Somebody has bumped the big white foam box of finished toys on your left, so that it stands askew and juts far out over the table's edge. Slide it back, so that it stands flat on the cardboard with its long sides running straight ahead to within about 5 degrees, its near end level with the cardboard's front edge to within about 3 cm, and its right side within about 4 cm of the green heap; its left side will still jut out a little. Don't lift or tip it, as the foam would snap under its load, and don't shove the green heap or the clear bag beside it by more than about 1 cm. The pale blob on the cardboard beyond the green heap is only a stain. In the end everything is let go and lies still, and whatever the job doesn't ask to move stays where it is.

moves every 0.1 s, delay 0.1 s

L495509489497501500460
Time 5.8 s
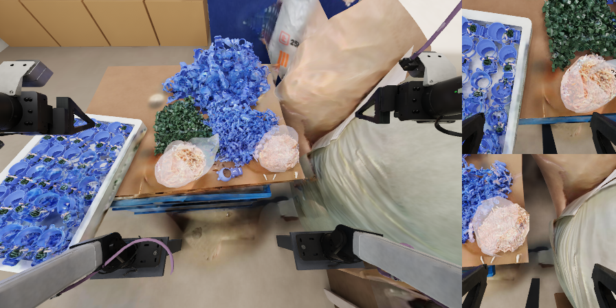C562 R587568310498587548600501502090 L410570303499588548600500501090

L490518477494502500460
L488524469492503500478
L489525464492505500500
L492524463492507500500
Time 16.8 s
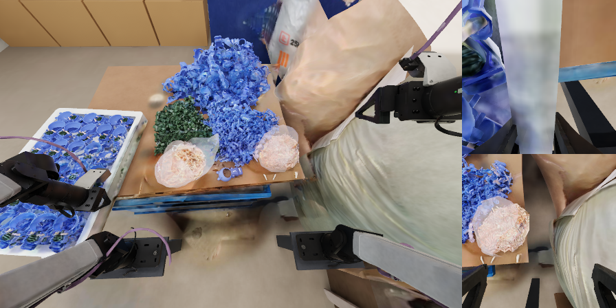C562 R587568310498587548600501502090 L393634272500600504600500493025

L509497543506501500490
L509497545506502500490
L511497549508501500490
L513497553509499499490
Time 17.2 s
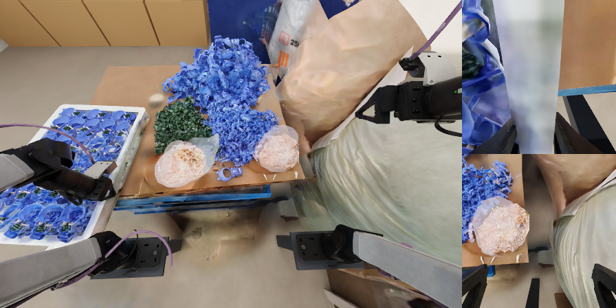C562 R587568310498587548600501502090 L395634279499600499600501494026

L515497557511497498490
L516497560512495498490
L517497563514494497490
L514497562514494498490
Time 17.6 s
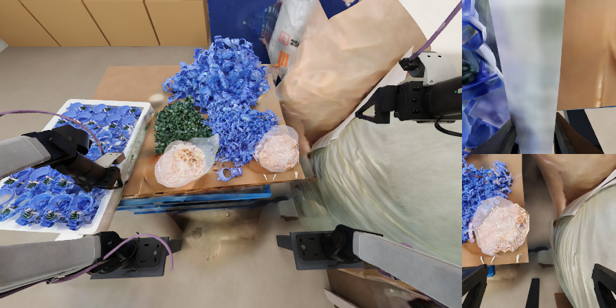C562 R587568310498587548600501502090 L400634288498600496600501495026

L510497561514496499490
L509497561513497499490
L508497561514498500490
L508497561514498500490
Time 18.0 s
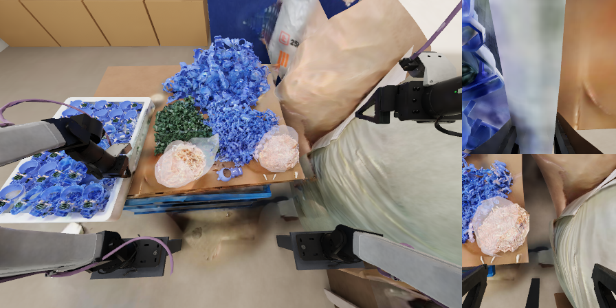C562 R587568310498587548600501502090 L403634297500600496600500501025

L508497559513499501490
L507497557514500501490
L505497551514501501490
L503497546513502501490
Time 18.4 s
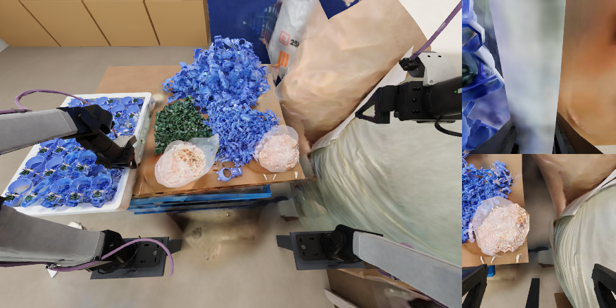C562 R587568310498587548600501502090 L406634304500600496600500505025

L503497546513502501490
L503497546513503501490
L502497543514503502490
L502497542514503502490
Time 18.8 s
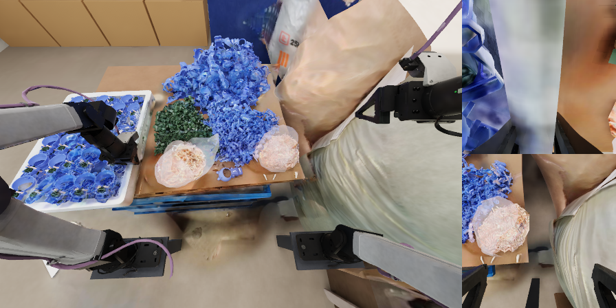C562 R587568310498587548600501502090 L407634308500600496600500507025

L502497542513503502490
L503497545513503502490
L502497544514504502490
L500498539514504502490
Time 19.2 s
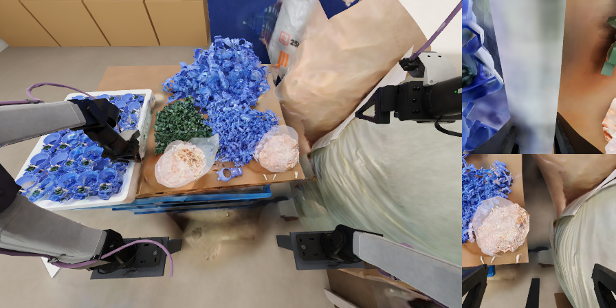C562 R587568310498587548600501502090 L408634310500600496600500508025

L499498536514505502490
L499498536514505502490
L499498536514505502490
L499498536514505502490
L499498536514505502490
L499497536514505502490
L499498536514505502490
L500498540514508502490
L500498544514511502490
L500497547514512502490
L500497548514512501490
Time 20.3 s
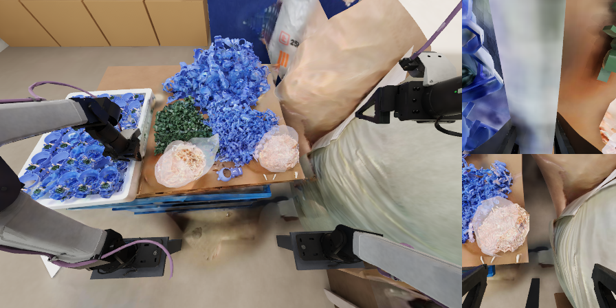C562 R587568310498587548600501502090 L408634312500600496600500508025

L501498547514513502490
L501498544514513501490
L501498543514513501490
L502498544514514501490
